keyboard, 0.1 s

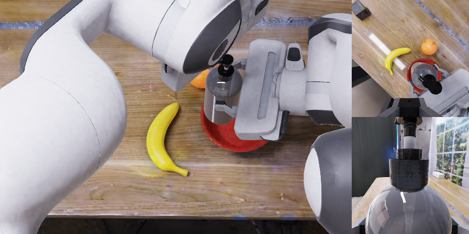R 94 951 492, -94 27 21, 21 0 98, 67. L 60 797 463, 1 100 2, 72 -2 70, 0. Camera 1140, 0 91 41, 100 0 0

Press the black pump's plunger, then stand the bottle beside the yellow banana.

R> d3 x40 L> d5 f2 w2 q1
